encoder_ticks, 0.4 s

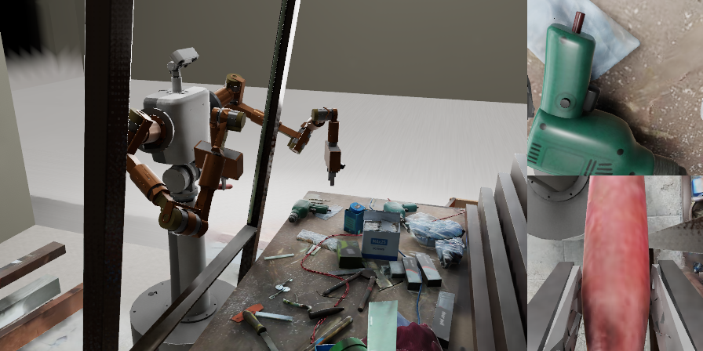R joints 152 -55 -94 -116 114 129 8, 285 -318 292, -14 33 -93, 98 -6 -17, 19. L joints 17 89 -50 -68 -56 114 -83, 567 162 176, 0 1 -100, 35 -94 -1, 52. Camera 934 -1678 875, -32 88 -34, 94 34 0
3775,1425,975,724,3341,3513,2139,19,2240,3066,1481,1275,1416,3344,1109,52

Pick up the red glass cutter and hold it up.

3840,1257,851,726,3137,3497,2312,4,2240,3066,1481,1275,1416,3344,1109,51
